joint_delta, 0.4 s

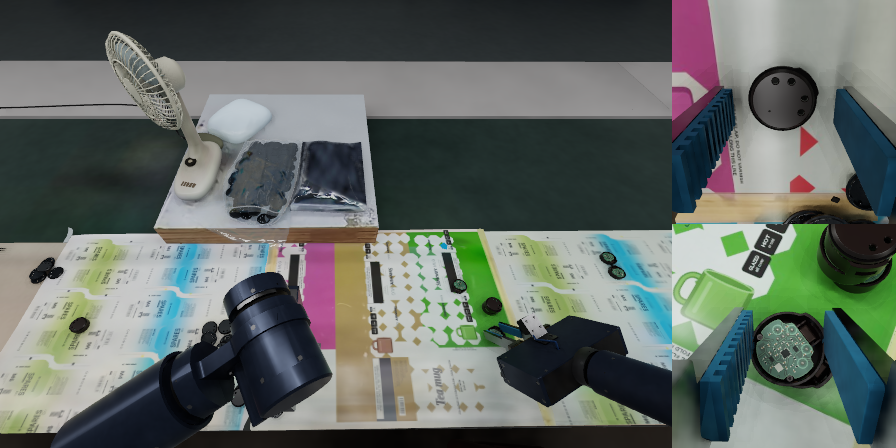R joints 129 -69 20 102 18 -71 -132, 458 -216 30, 53 24 -82, 42 -91 0, 29. L joints -120 -99 147 -84 -21 107 29, 408 169 19, 0 0 -100, -100 1 0, 43. Camera 291 95 610, 59 -1 -81, -1 -100 1

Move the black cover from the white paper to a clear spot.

R499500500499499501500495 L505500499505505493503499
